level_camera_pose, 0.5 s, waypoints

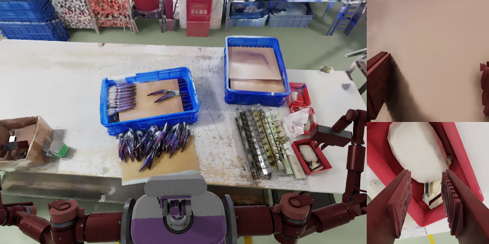R 724 1099 581, 1 100 0, 96 -1 -29, 24. L -994 1162 649, -8 83 56, 99 1 14, 49. Camera 1221, -2 82 57, 100 2 0
R681775395501600500596499471024 L251790412492583556599501514049

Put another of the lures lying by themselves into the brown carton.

L252767413492582556599500514049
